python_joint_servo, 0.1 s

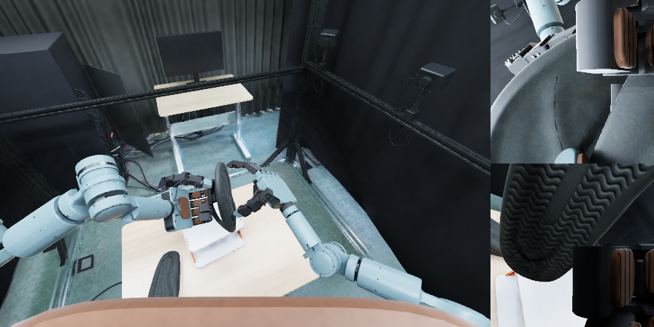R joints 125 -94 21 50 -106 -40 -2, 459 19 469, -14 75 -65, -99 -15 5, 137, tips -79 -44 123, -121 -197 98, -96 -210 94, -14 -82 62, 5 -92 53. L joints -142 -70 -34 105 -34 -86 19, 453 88 515, 18 -93 33, 21 -29 -93, 17, tips -67 77 104, -69 107 104, -43 108 98, -12 83 61, 8 92 53. Torso joints 263. Base. Camera 59 -2 978, 73 0 -68, 0 -100 -1
right.servo_j([2.177, -1.643, 0.368, 0.878, -1.847, -0.695, -0.031])
right.gripper.move(0.137)
right.move_thumb(-0.079, -0.044, 0.123)
right.move_index(-0.121, -0.197, 0.098)
right.move_middle(-0.096, -0.210, 0.094)
right.move_ring(-0.014, -0.082, 0.062)
right.move_little(0.005, -0.092, 0.053)
left.servo_j([-2.482, -1.228, -0.600, 1.830, -0.587, -1.495, 0.330])
left.gripper.move(0.017)
left.move_thumb(-0.067, 0.077, 0.104)
left.move_index(-0.069, 0.107, 0.104)
left.move_middle(-0.043, 0.108, 0.098)
left.move_ring(-0.012, 0.083, 0.061)
left.move_little(0.008, 0.092, 0.053)
torso.move(0.263)
base.move(0.000, 0.000, 0.000)

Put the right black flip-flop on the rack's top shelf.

right.servo_j([2.175, -1.628, 0.373, 0.896, -1.846, -0.689, -0.035])
right.gripper.move(0.138)
right.move_thumb(-0.078, -0.044, 0.123)
right.move_index(-0.121, -0.197, 0.099)
left.servo_j([-2.479, -1.215, -0.600, 1.837, -0.593, -1.489, 0.333])
left.gripper.move(0.000)
left.move_thumb(-0.067, 0.076, 0.104)
left.move_middle(-0.043, 0.106, 0.097)
left.move_ring(-0.012, 0.082, 0.061)
